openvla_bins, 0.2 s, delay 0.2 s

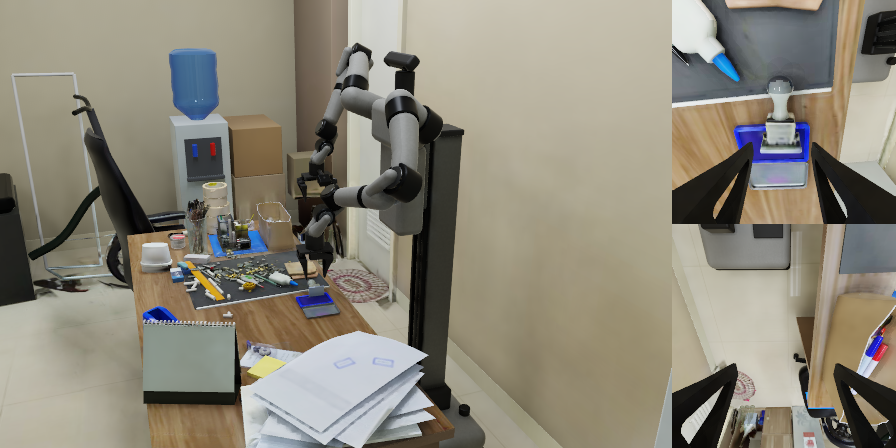R -69 -96 2241, 0 94 34, -95 11 -30, 89. L -63 153 1849, 0 94 34, 97 -9 24, 53. Base. Camera 847, 0 -94 -34

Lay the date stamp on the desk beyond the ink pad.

128 128 128 128 128 128 255 129 140 129 127 128 127 153 128 128 128
